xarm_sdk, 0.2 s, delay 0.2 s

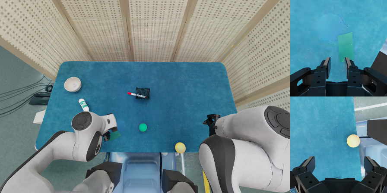R 328 -256 319, 0 2 -100, -100 4 0, 85. L 299 236 127, 0 0 -100, -87 -49 0, 26. Camera 249 7 894, 36 4 -93, 13 -99 1
right.set_servo_cartesian([328.1, -255.9, 318.7, -179.8, 0.9, -92.5])
right.set_gripper_position(850)
left.set_servo_cartesian([299.3, 235.8, 127.2, -179.9, 0.1, -60.6])
left.set_gripper_position(258)

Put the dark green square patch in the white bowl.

left.set_servo_cartesian([299.8, 234.7, 99.6, -180.1, 0.2, -55.8])
left.set_gripper_position(256)
